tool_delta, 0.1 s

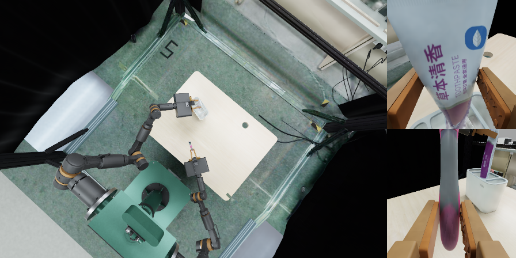R -6 1212 -44, -25 13 96, 97 -1 25, 14. L 31 1163 252, 94 32 16, 15 6 -99, 37. Camera 1395, 0 100 8, 100 0 0

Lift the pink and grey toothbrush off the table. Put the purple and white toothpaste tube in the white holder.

R498501499500500500494 L457504513500498500494
